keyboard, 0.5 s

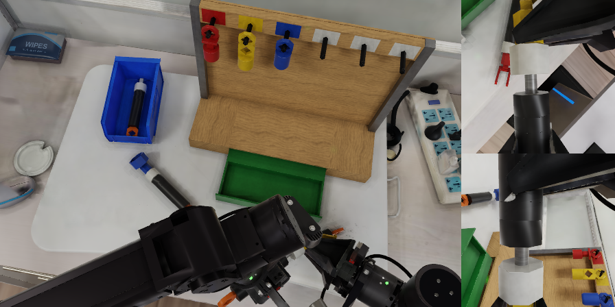R 116 627 129, -81 16 56, -3 -97 23, 19. L 50 612 86, 35 94 3, 59 -19 -78, 24. Camera 817, 0 91 41, 100 0 0

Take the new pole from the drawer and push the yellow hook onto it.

R> d1 w1 x19 L> x24
